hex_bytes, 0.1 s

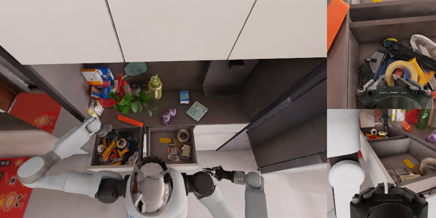R 268 1080 125, -84 47 27, 31 0 95, 7. L -326 1145 353, 42 91 -2, -5 0 -100, 16. Camera 1327, 0 88 48, 100 0 0

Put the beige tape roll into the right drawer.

800800800800800800F0E83E82A7B2800800800F1C
